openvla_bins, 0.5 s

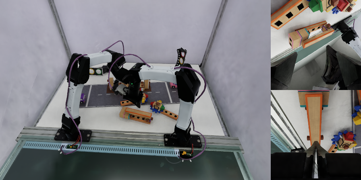R 15 92 916, -10 69 71, 31 -66 68, 0. L -55 1 1000, 54 80 27, 82 -45 -35, 87. Camera 819, -1 -73 -69

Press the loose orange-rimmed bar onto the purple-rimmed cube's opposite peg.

127 135 136 129 127 129 0 128 128 128 128 128 128 255
